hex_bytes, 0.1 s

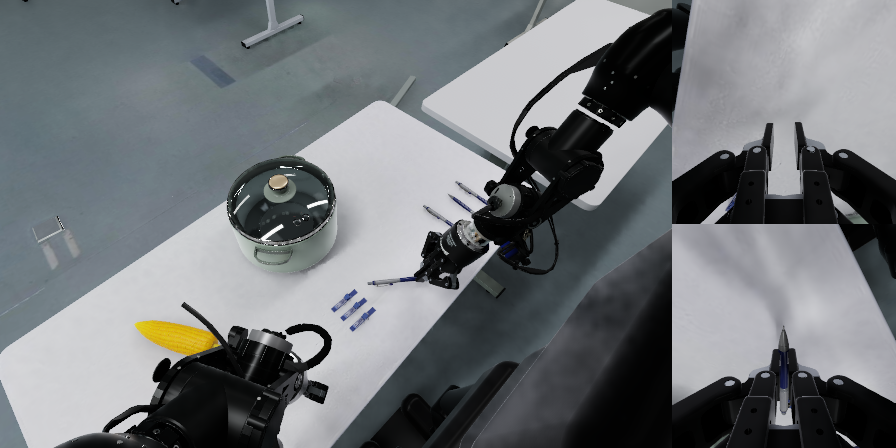R 183 676 325, -39 92 -5, 11 -1 -99, 8. L -74 669 112, 4 99 11, -94 0 33, 21. Camera 725, 0 83 56, 100 0 0

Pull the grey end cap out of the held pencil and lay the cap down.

74887584E7757FC6BFFFF75278281B82C85495CC02
